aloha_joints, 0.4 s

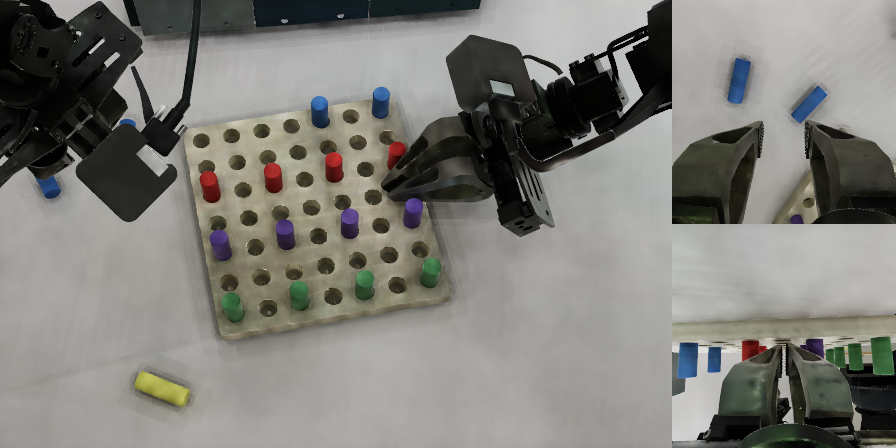R joints 9 43 20 73 61 -150, 342 -46 28, -16 82 -55, -98 -17 2, 2. L joints -15 16 35 7 26 112, 365 204 65, 22 1 -98, 71 -69 15, 30. Camera -1 5 702, 42 0 -91, 0 -100 0
[-0.265, 0.278, 0.614, 0.123, 0.460, 1.951, 0.44, 0.149, 0.744, 0.351, 1.278, 1.059, -2.611, 0.03]

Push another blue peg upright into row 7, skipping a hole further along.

[-0.274, 0.275, 0.656, 0.286, 0.412, 1.854, 0.45, 0.157, 0.763, 0.350, 1.259, 1.037, -2.613, 0.03]
